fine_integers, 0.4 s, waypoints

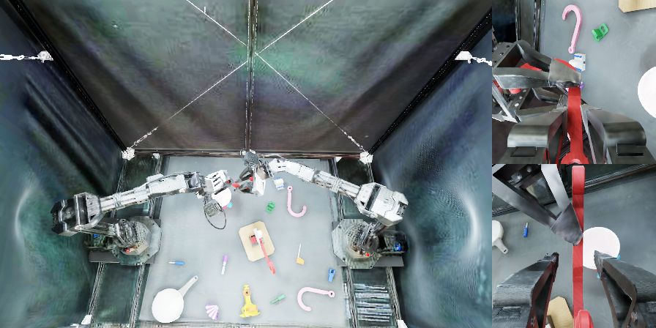R 166 41 256, -13 84 -53, 95 -5 -31, 35. L 167 64 274, 25 -66 -70, -19 68 -71, 12. Camera -219 16 1240, 44 -1 -90, 1 -100 1
16568,4081,25566,-17060,-13693,-6074,3542,16744,6420,27397,-4174,27290,-11263,1204

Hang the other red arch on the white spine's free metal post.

16607,4100,25625,-16981,-13652,-6146,0,16699,6392,27422,-4174,27267,-11300,0
